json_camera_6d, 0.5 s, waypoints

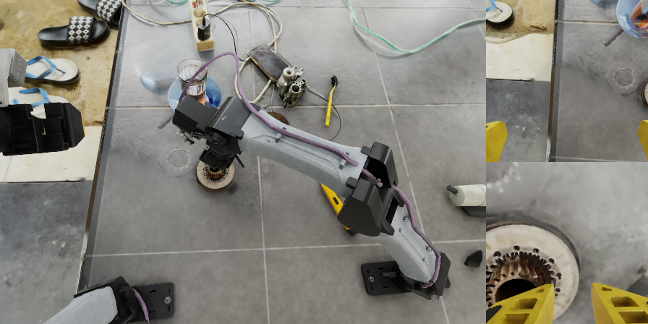R -52 -21 686, -10 14 99, 50 -85 17, 26. L -310 -50 412, -8 -13 99, 99 -9 7, 94. Camera 685, 4 -36 -93
{"right": {"position": [-0.052, -0.021, 0.686], "rotation": [-0.860, -0.511, -0.018, 0.501, -0.849, 0.170], "gripper": 0.026}, "left": {"position": [-0.310, -0.050, 0.412], "rotation": [-0.079, -0.987, -0.136, 0.994, -0.089, 0.067], "gripper": 0.094}}

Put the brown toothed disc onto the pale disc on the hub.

{"right": {"position": [-0.040, -0.045, 0.645], "rotation": [-0.818, -0.572, -0.053, 0.556, -0.811, 0.181], "gripper": 0.025}, "left": {"position": [-0.310, -0.050, 0.412], "rotation": [-0.079, -0.987, -0.137, 0.994, -0.089, 0.067], "gripper": 0.094}}
